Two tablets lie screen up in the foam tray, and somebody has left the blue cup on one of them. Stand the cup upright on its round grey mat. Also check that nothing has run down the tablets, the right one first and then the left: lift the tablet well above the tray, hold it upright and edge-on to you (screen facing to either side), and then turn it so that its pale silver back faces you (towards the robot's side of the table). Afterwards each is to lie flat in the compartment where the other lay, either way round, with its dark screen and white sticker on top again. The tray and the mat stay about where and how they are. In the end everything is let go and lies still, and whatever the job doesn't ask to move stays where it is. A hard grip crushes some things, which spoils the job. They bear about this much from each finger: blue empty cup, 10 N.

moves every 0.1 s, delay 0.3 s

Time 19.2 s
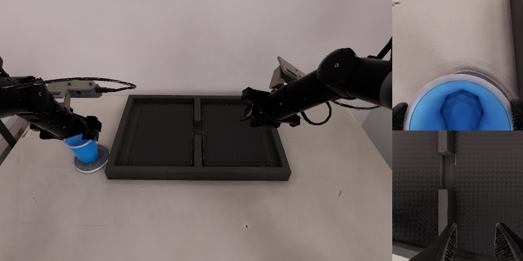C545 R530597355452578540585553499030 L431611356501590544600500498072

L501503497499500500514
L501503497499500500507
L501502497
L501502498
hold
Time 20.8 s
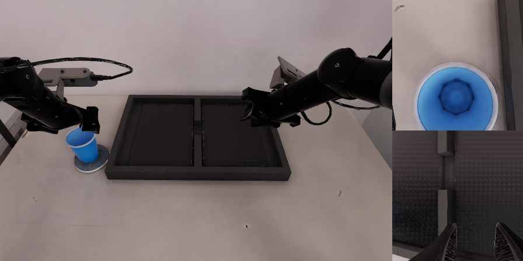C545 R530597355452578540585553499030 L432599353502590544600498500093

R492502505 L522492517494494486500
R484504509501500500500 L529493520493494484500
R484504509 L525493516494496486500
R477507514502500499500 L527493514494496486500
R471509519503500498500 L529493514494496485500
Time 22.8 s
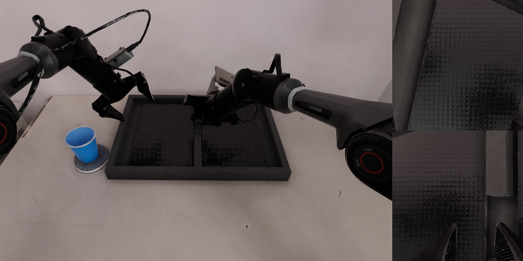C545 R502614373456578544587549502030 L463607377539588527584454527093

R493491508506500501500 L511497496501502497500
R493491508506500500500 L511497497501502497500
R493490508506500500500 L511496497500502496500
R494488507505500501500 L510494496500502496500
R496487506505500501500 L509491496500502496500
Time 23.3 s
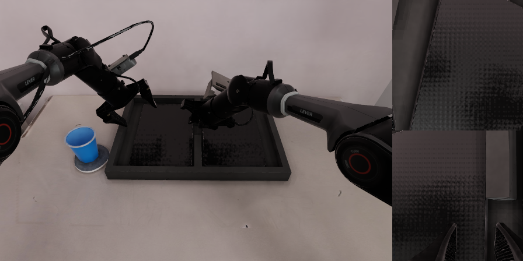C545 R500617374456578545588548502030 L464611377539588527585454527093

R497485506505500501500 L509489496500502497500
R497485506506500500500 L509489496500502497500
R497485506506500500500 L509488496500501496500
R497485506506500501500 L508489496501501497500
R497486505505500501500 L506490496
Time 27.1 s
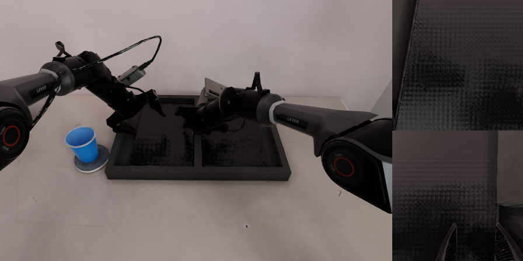C545 R497621375456576548588548504030 L469617375543587524584452524094

R464473480496496507500 L535475492495502492500
R464475477496496507500 L535478489496502492500
R465479476498496507500 L535482488498502492500
R466479475500496507500 L534483487499501492500
R467479475502497507500 L533484487500501493500
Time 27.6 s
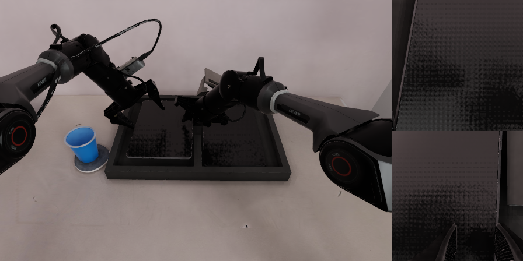C545 R497616375456580541588548500030 L469611374543589517584454527094

R468480475502497507500 L533485488501501493500
R471486481503498507500 L530491492502501494500
R473492485504498506500 L527498496503500494500
R477497489504498505500 L523502499504500495500
R480499492504498505500 L519504500504500496500
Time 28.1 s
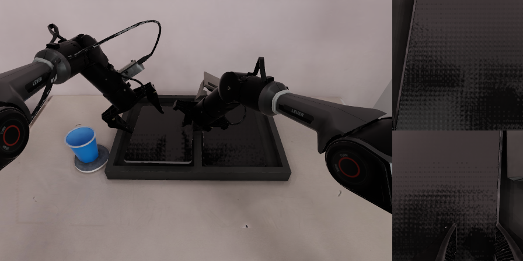C545 R496616370456581539588547499030 L469611370543589514584455529094

R488498495503499504500 L512501502503499499500
R496499497501499503500 L504498504503499502500
R504500500500500501500 L496498505502498505500
R512502503500501500500 L487500507502497507500
R514491503498501500500 L490490507505498506500
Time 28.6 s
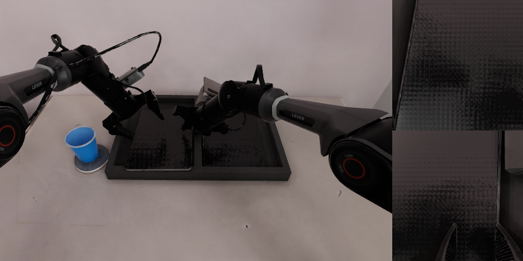C545 R496618370456580542588548501030 L468615369542589516585455529094

R515481503497502500500 L496481507508500504500
R526482503496502500500 L512482509511502502481
R537487504496502501500 L524489509512504501481
R544493504496502501500 L533497509513505501491
R535501502496501500500 L525500507509504501500
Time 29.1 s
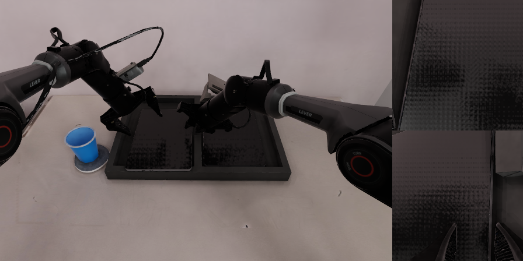C545 R500614370456580540587548499030 L468610371538590522586457527084

R534505500495501500500 L526500509510503501483
R536506498494500500500 L529499510511503500483
R541506497493500501500 L533499512513503500492
R532506497494500501500 L526498511511502500500
R533506498494501501500 L527498511512502500483
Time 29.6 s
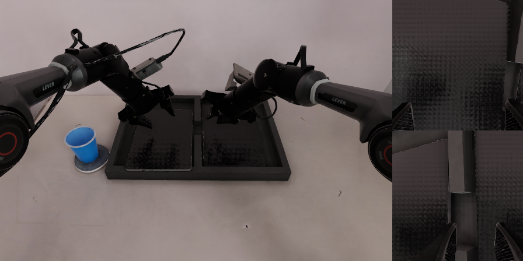C545 R514611372457581540587549496030 L480610371540587529588455516063

R535507497494500501500 L530499512513503500483
R536507496493500501500 L530499514513503500492
R530507495493500502500 L526499513511502501500
R526509495494500502500 L521502512510502501486
R520511495494499502500 L517502514510501501486
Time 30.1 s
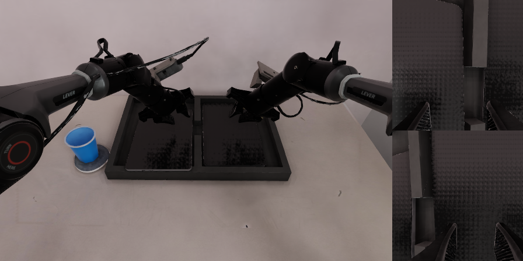C545 R531610373457582537587548493030 L494610373543582539588452504042

R516512494494499502500 L513501515510501501493
R513512493494499502500 L511500514510500501500
R510512493494500503500 L509499514509500501500
R508513493494499503500 L507499513509500501500
R507513492494499503500 L506500512508500501500
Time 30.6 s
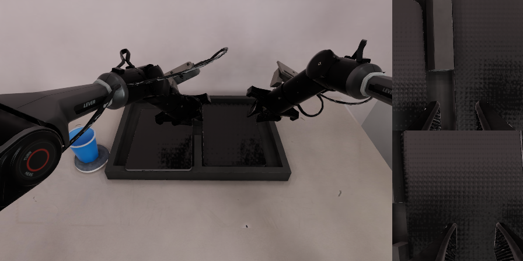C545 R541610374458583536587548491030 L502612373545579542587451499028

R506513492494499502500 L505499513508501501500
R506514492493499502500 L505499512508501501500
R504514492493499503500 L505499511507501501500
R502513492494499503500 L503497511507500501500
R500512493495499503500 L501496511506499501500
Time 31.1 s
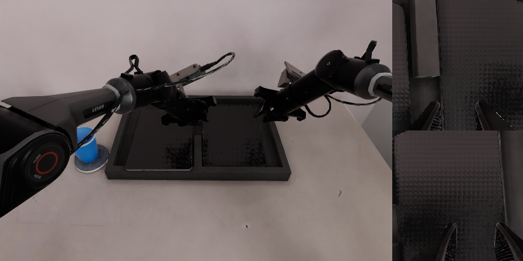C545 R544611374458583536587548490030 L505614374545577544587451496028

R498511493495499503500 L500495511506499500500
R497511492494499503500 L499494511506499500500
R497512492494500503500 L499494511506499501500
R497512492494500503500 L499496509505499501500
R498510493495500502500 L500497506503500501500
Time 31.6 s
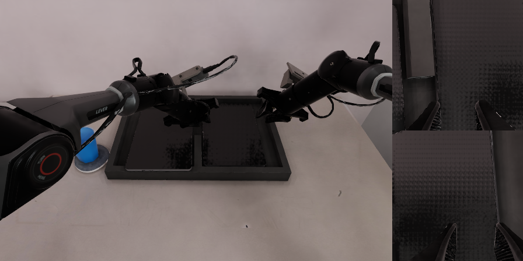C545 R546611374458583536587548490030 L506614374546577545587451495028

R499507495496499501500 L500497504
R499504497 L500497502
L500498501
hold
R500498501
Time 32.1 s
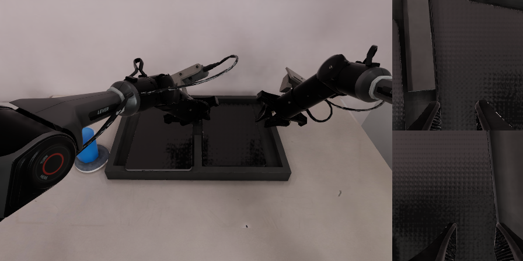C545 R545615372456584531586550488030 L506614376545575548588452493028

R500498501
R500498501
R500498501
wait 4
R500509501 L500508500
R499517501 L500517500
R499524501 L500524500
R499528501 L501529498
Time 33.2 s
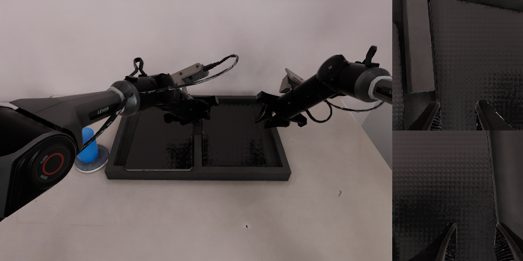C545 R545614372455584531586550488030 L506613377545575549588452493028

R499525501 L502528497
R499521500 L503523497
R497514500 L504515496
R495512499 L504513495
R490511498500500500500 L509510492
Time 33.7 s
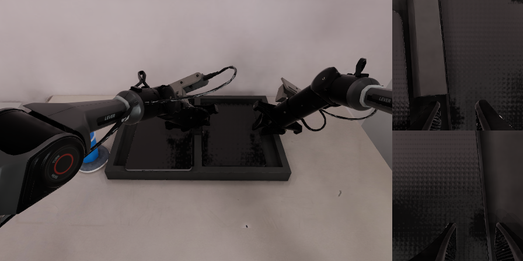C545 R545622372455584531586550489029 L507621378545574550587452492028

R484509496499499501500 L513508489497501499500
R478508494498498501500 L518506486497502499500
R474507491497497502500 L522504483497504499500
R471505490496497503500 L525502482497504498500
R466502489496496504500 L529499479497505498500
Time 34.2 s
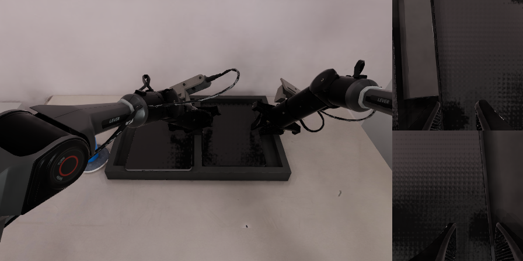C545 R543622373454583532585551489029 L508621377545573551587452492028

R466496489497496504500 L530493480498505497500
R465491490497496504500 L531487481499505497500
R465485491497496505500 L532481482498505496500
R466479494498497505500 L533475483498505495500
R466475493497496506500 L534471483496505495500
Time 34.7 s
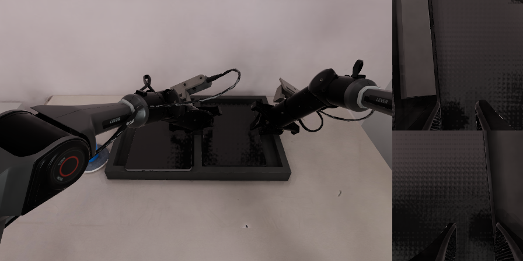C545 R543622373455583531585551489029 L509621377545573551587452492028

R466471493496496506500 L535467483495505494500
R466470492494496506500 L536466482494505494500
R465472491493497506500 L536468481494505493500
R465476487494497506500 L536472477494504493500
R465479483495497506500 L536475475495504493500
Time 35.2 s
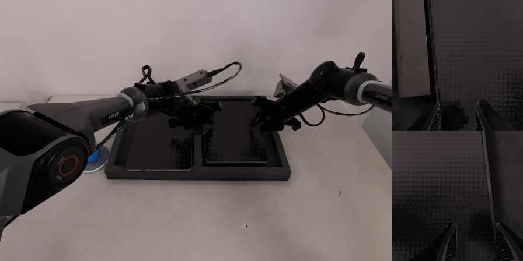C545 R543618373454585527585550487029 L509617377545576546587452495029

R465483481497497506500 L534478473497504494500
R466483480498497506500 L534478471499504494500
R467484479499497506500 L533479470500504494500
R468487479500497506500 L532481470501504494500
R471493483501497505500 L529488476502503494500
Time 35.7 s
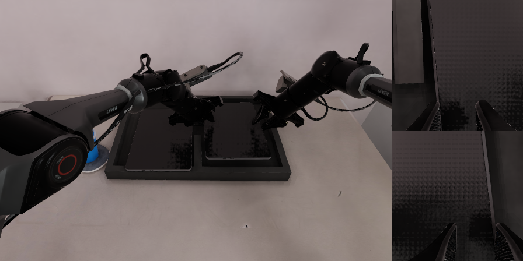C545 R543615370454586521585549483029 L509615374545579541587452498029

R474498488502498504500 L526493481502503495500
R477502492503498504500 L522497487502502496500
R480504494503498503500 L519499490502502496500
R488501497503499502500 L511497494502502497500
R495498499502500501500 L503499496501501498500
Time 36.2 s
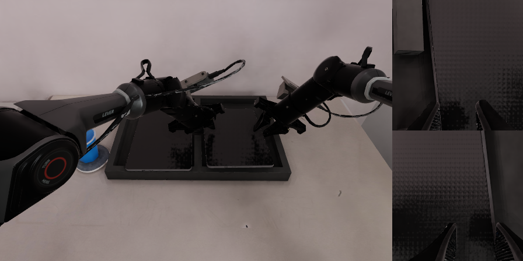C545 R543618365455587520586548483029 L509618369544580540588453498029

R503499500501501500500 L495499498500500499500
R511500502501502499500 L486501502499499500500
R508499502503500498504 L487490501
R504499502505498498500 L490480500497500501500
R501499501506497497507 L480477497495500502515
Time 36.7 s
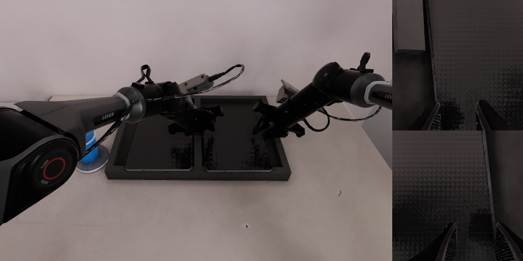C545 R544619365455587522586549484029 L509618369545579542588452496028

R499500500506497497505 L468478496494501504515
R497500499505497498500 L463484496494501505508
R496499499504497497505 L458493496494502505519
R495499499504497497505 L457499494494503505519
R495499499504497498500 L457502493494503505509
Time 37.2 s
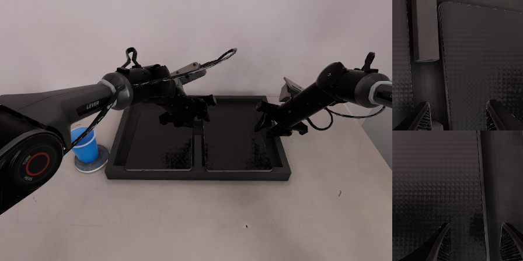C545 R545618367456586527587547490037 L501610371543581540589454499043

R496500499505497497505 L456505491493502505519
R497500499505497497505 L459506490492502504518
R497500500504497497500 L463507489492502503508
R497500500504497498500 L472507489492502502500
R498500499502498498500 L478510489493502501515
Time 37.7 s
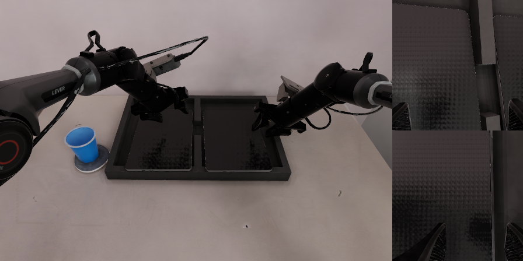C545 R544618367457586529589546495044 L485607372538585537592460498075

L483512489493502501515
R499501499 L485513489493502501507
L488513488493502500500
L489514488493501500500
L491514488493501500500
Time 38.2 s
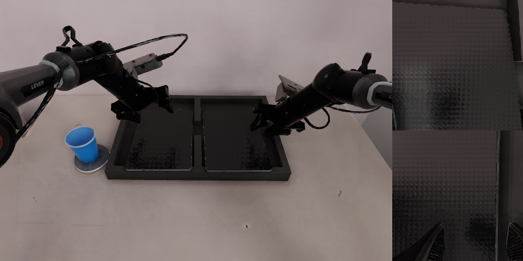C545 R544618367458585530589545499046 L473607373535587534593464498093

L492513488493501499500
L492513488493501499500
L492514488493501499500
L495513488493501499500
L498511488493501499500
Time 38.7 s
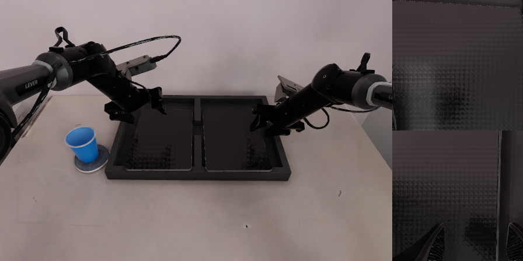C545 R543618367458586530590544499046 L469609373534588533594465498093

L500511488493501498500
L500511489493501498500
L500511489493501498500
L500510489494501499500
L501509491495501499500
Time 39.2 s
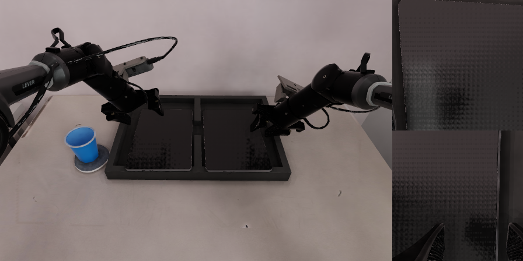C545 R543618367458586530590544499046 L468609372533588533594466498093

L500508494496500499500
L500505496
L500503498
hold
hold
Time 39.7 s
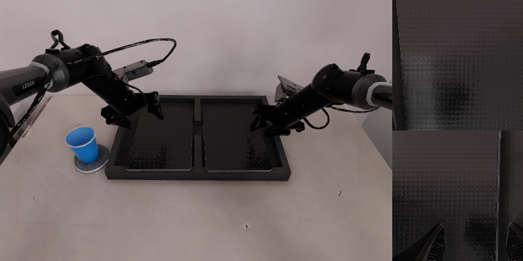C545 R543618367458586530590544499046 L468611370534590528593464499093

hold
R499503498501501500500 L501507500
R498506497 L501514500501500499500
R498508498 L501518501
R497508500502500501500 L501518503503499499500
R497508501503500501500 L501513505504499498500
R497508501503501501500 L501509505505499497500
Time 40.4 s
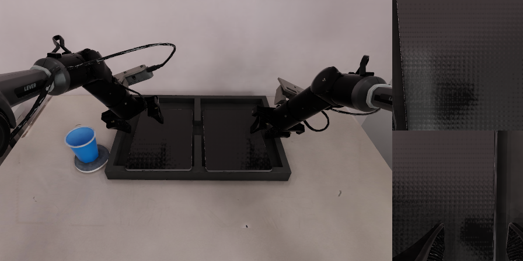C545 R543619366459586531590543498046 L468615369535590526593464499093

R495504501503501503500 L503502505505499494500
R494502500503501505500 L503498505505499491500
R490500498502500508500 L509497503506499489500
R486499497501500510500 L514496502506499488500
R482498496501499510500 L519495501506499489500
